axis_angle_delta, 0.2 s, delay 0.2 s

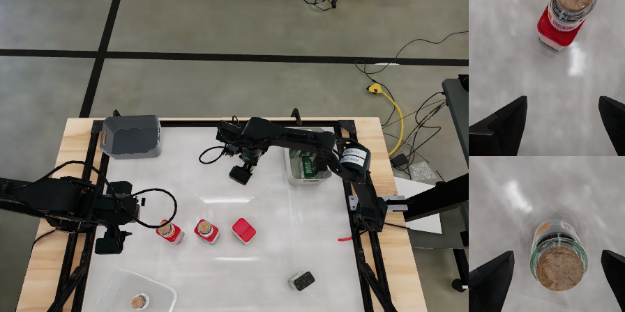R 181 -86 49, 0 0 -100, 87 -50 0, 64. L -26 257 160, -3 -22 -97, -100 1 3, 53. Camera -162 -17 931, 40 -2 -92, -1 -100 2

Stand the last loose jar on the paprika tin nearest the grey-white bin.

right position: 0.0 0.0 -1.6; rotation: -0.07 -1.00 -0.02 0.3; gripper: 3.0
left position: 0.0 0.0 0.0; rotation: 0.92 -0.05 0.39 0.1; gripper: 5.4
